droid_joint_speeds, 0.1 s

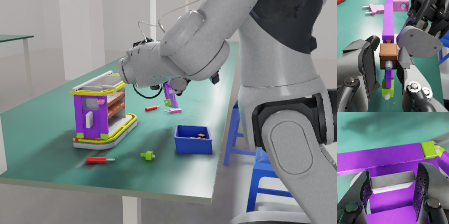R joints -24 -23 -8 -127 -151 -33 -16, 277 -102 139, 19 53 -83, -6 85 53, 45. L joints 51 -50 -25 -97 36 -34 -13, 317 -39 189, 2 -94 -33, -95 -12 28, 17. Camera -28 1159 452, 25 -92 -29, -97 -26 0

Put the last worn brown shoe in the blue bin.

[0.00, 0.00, 0.00, 0.00, 0.00, 0.00, 0.00, 1.00, 0.01, 0.09, -0.02, -0.05, -0.02, -0.03, 0.02, 1.00]
